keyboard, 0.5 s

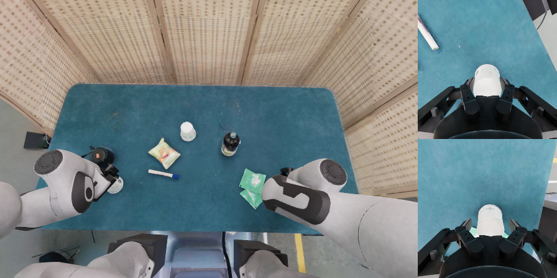R 296 810 103, -5 100 -1, -6 -1 -100, 85. L -395 815 129, 1 100 -1, -60 0 -80, 60. Camera 869, 1 93 37, 100 -1 0

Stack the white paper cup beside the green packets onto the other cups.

R> r1 L> f5 x1
